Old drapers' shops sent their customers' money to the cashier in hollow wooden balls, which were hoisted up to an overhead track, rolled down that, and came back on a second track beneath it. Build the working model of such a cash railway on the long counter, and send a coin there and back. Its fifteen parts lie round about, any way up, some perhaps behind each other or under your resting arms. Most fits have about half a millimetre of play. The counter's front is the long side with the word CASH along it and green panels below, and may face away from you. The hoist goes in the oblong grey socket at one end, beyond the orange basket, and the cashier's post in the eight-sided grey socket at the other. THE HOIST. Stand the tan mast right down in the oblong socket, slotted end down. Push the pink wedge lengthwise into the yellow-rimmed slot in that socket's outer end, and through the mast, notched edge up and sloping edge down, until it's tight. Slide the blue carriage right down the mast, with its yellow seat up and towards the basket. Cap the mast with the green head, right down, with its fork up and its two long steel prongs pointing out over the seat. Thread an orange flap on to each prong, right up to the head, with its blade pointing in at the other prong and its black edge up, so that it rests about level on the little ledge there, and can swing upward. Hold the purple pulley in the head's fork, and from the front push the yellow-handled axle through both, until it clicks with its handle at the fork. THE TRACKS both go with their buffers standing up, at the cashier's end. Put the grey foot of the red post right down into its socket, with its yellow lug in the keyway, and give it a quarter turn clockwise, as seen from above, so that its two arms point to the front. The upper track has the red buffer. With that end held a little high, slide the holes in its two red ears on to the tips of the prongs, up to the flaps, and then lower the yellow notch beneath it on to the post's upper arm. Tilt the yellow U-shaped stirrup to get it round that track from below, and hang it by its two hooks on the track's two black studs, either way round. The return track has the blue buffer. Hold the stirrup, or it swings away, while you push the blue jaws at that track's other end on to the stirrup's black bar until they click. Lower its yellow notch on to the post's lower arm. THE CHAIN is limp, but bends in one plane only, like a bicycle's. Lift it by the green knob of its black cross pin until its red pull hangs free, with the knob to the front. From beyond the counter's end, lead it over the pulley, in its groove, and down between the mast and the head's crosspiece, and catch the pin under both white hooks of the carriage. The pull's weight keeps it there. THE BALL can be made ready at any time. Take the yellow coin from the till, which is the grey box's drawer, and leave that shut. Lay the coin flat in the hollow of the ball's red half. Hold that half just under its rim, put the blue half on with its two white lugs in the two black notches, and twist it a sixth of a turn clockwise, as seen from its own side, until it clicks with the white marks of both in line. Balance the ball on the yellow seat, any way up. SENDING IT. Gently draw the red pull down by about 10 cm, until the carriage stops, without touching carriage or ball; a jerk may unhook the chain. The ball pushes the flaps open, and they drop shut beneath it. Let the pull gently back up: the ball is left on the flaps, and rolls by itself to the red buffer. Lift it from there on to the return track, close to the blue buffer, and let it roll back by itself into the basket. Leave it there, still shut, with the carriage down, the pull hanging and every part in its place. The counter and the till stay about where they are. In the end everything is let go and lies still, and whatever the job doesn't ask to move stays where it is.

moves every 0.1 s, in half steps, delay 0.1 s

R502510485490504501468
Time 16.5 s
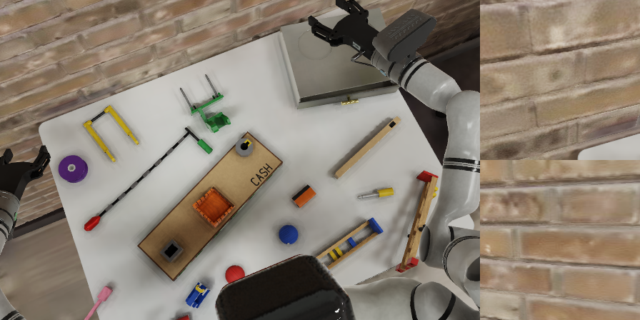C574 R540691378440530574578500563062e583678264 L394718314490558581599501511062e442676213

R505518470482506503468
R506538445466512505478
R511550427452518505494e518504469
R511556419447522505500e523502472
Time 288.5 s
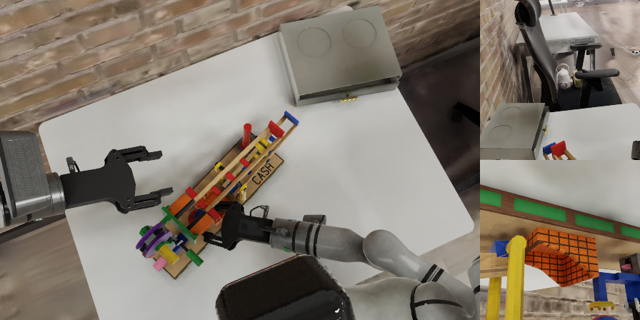C574 R482719280408534520479499402040e599674233 L473664290583546531532507405051e413647216

R489508502
R489506502
R493502500
Re504500509
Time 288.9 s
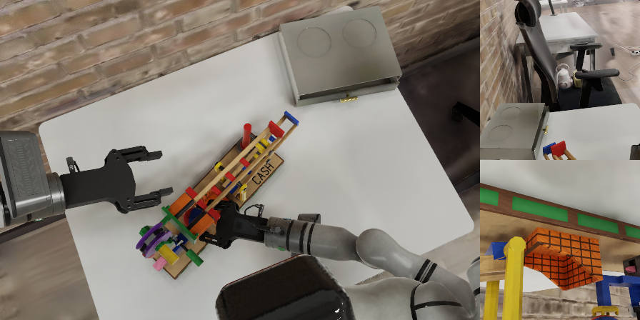C574 R480720281408534520479500402040e598674236 L473664290583546531532507405051e413647216

Re506498509
hold
hold
hold
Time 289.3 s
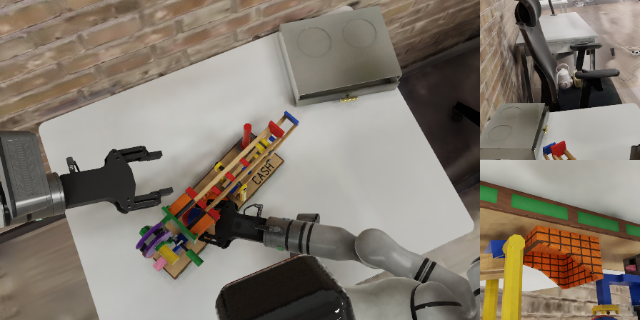C574 R479720281408534520479500402040e599674237 L473664290583546531532507405051e413647216

R500504500
R500506500
R501506498
R502504501e508498514
R503506499e510498518
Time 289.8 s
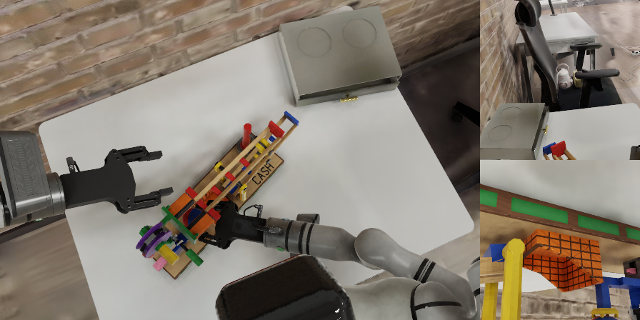C574 R479720281408534520479500402040e599675238 L473664290583546531532507405051e413647216

R503506499
R500500500
hold
hold
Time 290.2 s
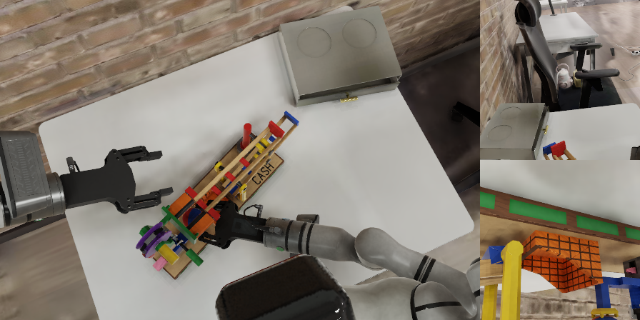C574 R479721281408534520479499402040e600674240 L473664290583546531532507405051e413647216

hold
hold
R500500500500500500514
R500500500500500500512
R500500500500500500511
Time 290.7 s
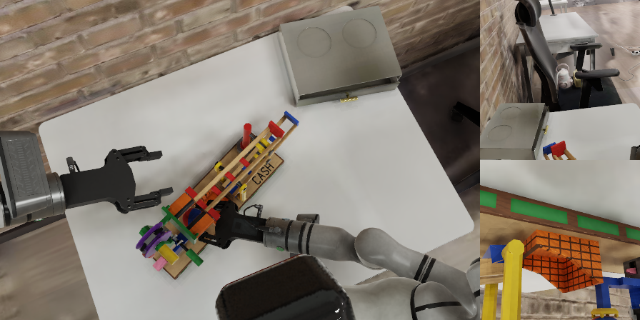C574 R479721281408534520479500402045e600674240 L473664290583546531532507405051e413647216

hold
hold
hold
hold
R517510496 L483502501500494500483
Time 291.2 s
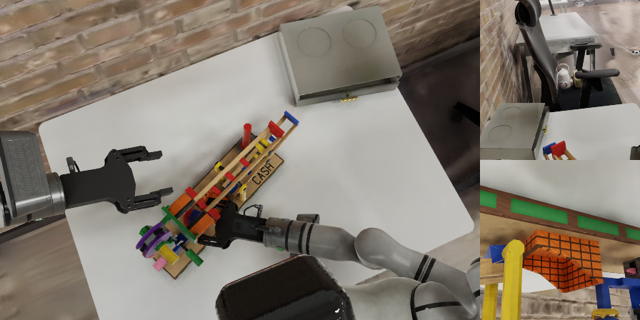C574 R479721281408534520479500402051e600674240 L473664290583546531532507405051e413647216

R536518492 L467504500502486501483
R545522493 L435514490503474502489
R543518492 L411524479502466504500
R524510496 L409542461500464504500
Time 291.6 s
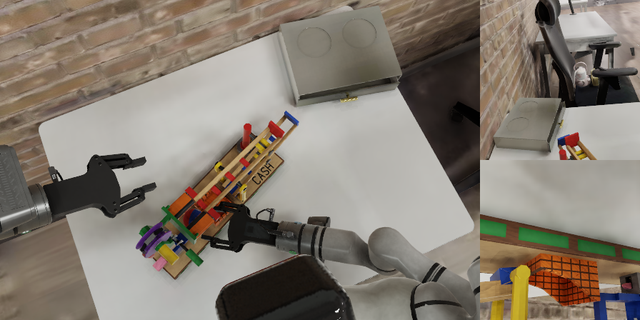C574 R486724279408534519480501402051e601673234 L464666289578546542543509410035e413649207

R507502500 L418550446498466503500
R500498500 L436566426493468503500
L452574415492470502500
L477582405491476499500
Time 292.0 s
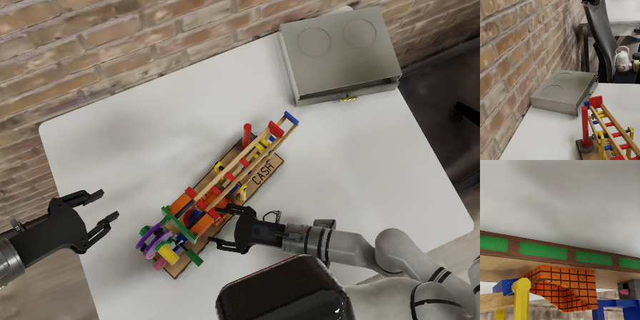C574 R488725279408534519479500402051e601672232 L449676277565548558562510422035e418654185

Re507500511 L493584403490480496500
Re509498513 L514578407491484492500
L529572414492486490500
L529550440495490492500e574520457
